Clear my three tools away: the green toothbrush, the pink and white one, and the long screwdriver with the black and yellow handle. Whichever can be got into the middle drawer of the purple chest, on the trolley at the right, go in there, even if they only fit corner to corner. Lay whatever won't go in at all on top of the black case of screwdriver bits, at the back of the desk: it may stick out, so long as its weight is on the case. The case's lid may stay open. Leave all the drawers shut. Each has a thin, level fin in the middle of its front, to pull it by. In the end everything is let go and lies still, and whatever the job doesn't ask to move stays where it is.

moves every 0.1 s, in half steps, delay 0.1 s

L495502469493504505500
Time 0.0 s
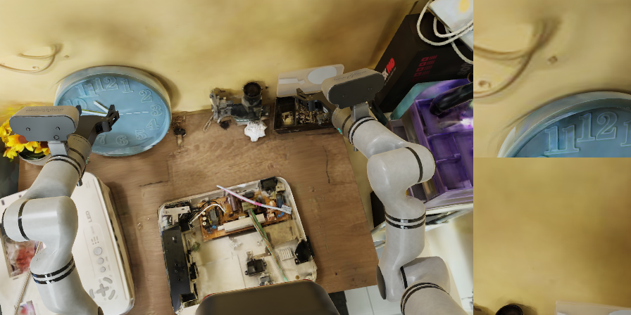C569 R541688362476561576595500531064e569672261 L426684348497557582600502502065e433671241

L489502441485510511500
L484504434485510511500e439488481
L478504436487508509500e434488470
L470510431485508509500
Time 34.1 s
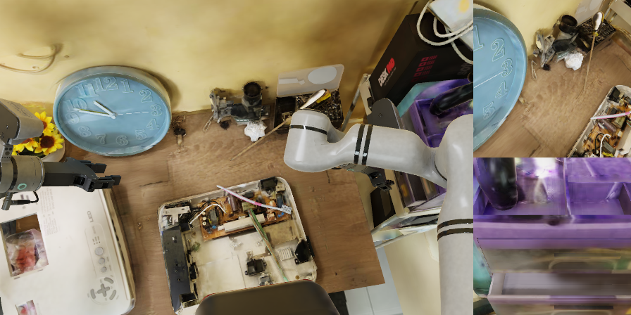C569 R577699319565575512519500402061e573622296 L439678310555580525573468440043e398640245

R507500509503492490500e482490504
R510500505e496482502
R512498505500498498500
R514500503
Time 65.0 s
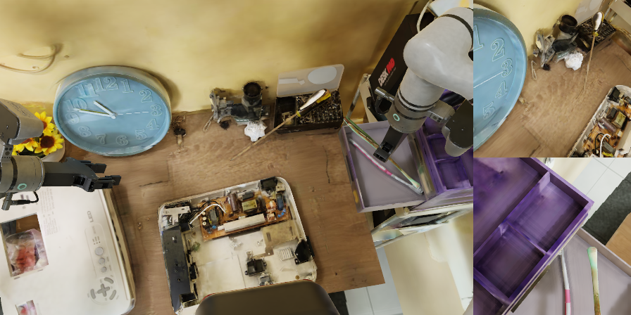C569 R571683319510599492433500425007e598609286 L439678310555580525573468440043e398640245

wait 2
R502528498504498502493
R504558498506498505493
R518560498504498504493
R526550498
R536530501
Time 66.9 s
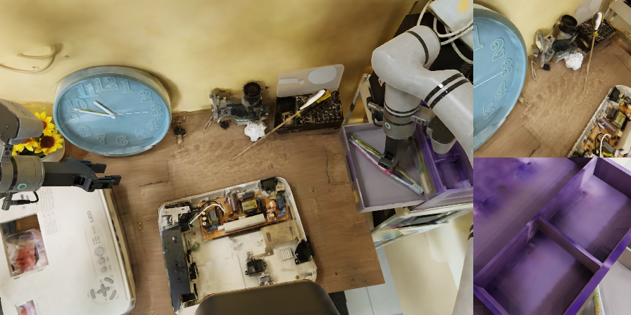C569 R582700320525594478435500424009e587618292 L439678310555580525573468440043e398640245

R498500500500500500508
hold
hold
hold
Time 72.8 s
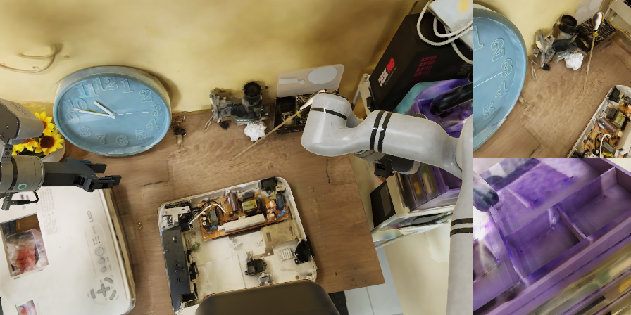C569 R582696322562578507469533411029e576614296 L439678310555580525573468440043e398640245

R436460494500498502510
R456478496500498502506
R478496498
R490504497
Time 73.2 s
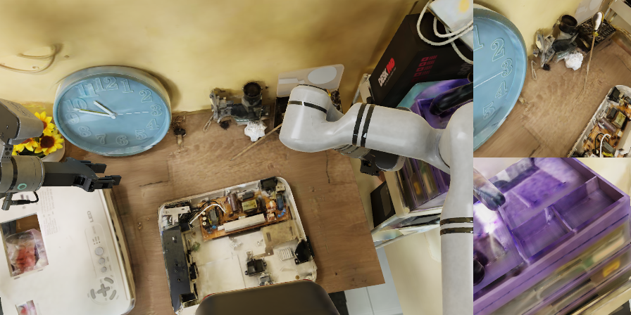C569 R575690321562578508469533411039e571612297 L439678310555580525573468440043e398640245

R490504499
R490504499
R490504497
R490504497
R490504499
R490504499
R490504499
R490504499
R490504499
R490504499
R492504499
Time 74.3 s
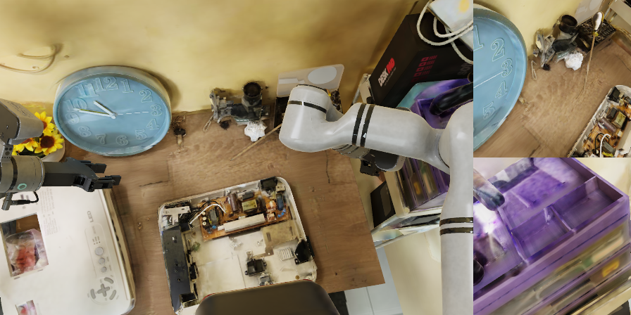C569 R574690321562578508469533411039e570612297 L439678310555580525573468440044e398640245

R494502499
hold
hold
hold
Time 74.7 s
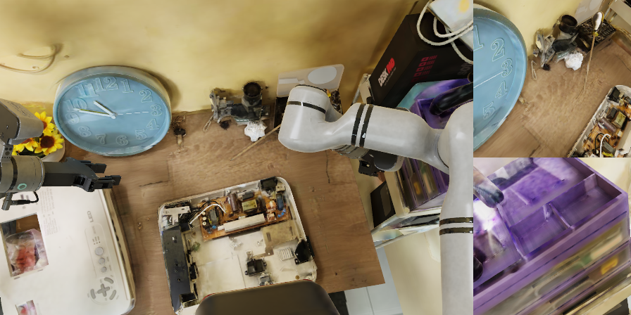C569 R574691321561578508469533411039e570612297 L439678310555580525573468440044e398640245

hold
hold
hold
hold
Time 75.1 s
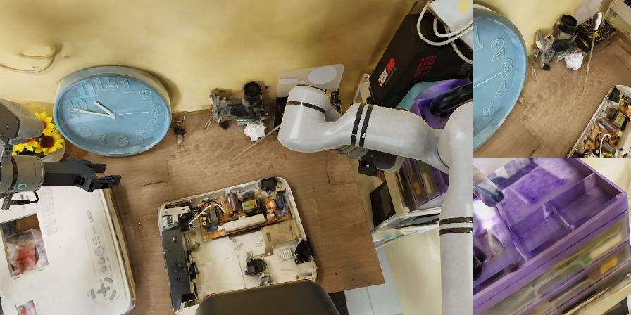C569 R574691321561579508469533411039e570612297 L439678310555580525573468440044e398640245

hold
hold
hold
hold
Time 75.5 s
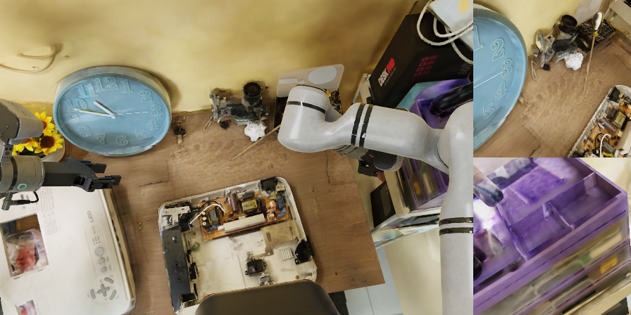C569 R574691321561579508470533410039e570612297 L439678310555580525573468440044e398640245

hold
hold
hold
hold
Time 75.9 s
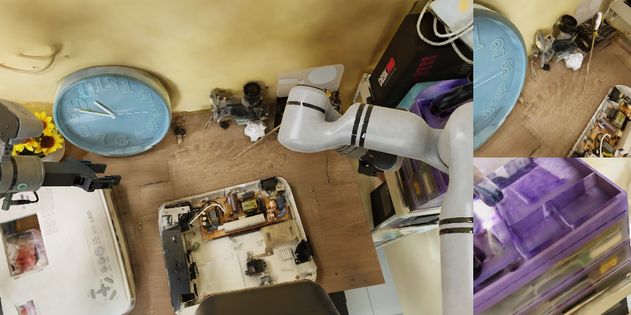C569 R574691321561579508470533410039e570612297 L439678310555580525573468440044e398640245

done
